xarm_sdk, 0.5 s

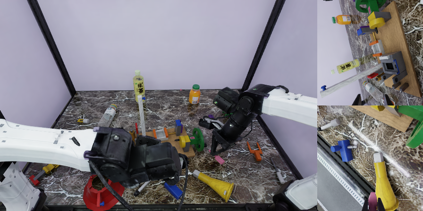R 161 -198 146, -18 40 -90, 50 -75 -44, 10. L 134 15 216, 76 -23 -61, -59 17 -79, 28. Camera -171 -6 653, 76 1 -65, 0 -100 -1
right.set_servo_cartesian([161.0, -198.3, 145.9, -154.0, -3.6, 32.0])
right.set_gripper_position(85)
left.set_servo_cartesian([134.1, 14.7, 216.1, -127.7, -0.1, -106.7])
left.set_gripper_position(251)

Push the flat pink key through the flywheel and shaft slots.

right.set_servo_cartesian([183.7, -131.8, 189.9, -144.5, -6.0, 11.9])
right.set_gripper_position(0)
left.set_servo_cartesian([119.5, -49.5, 221.7, -122.1, 17.1, -120.7])
left.set_gripper_position(245)
